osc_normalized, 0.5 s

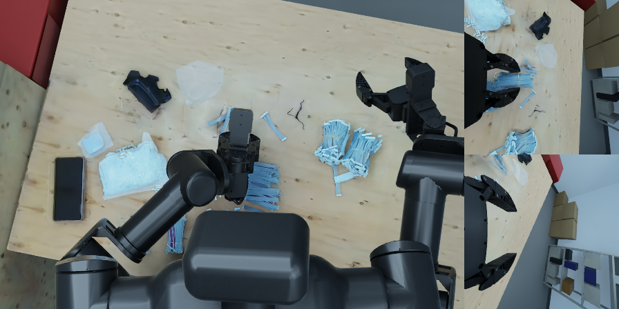R 482 -335 224, 79 22 -57, 27 -96 1, 105. L 348 -10 96, 49 -8 -87, -15 -99 0, 44. Camera 87 19 1496, 16 -1 -99, -4 -100 0

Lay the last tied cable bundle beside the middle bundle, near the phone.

[0.000, 0.000, 0.000, 0.000, 0.000, 0.000, -1.00, -0.333, 0.501, -0.001, 0.006, -0.005, 0.026, 1.00]
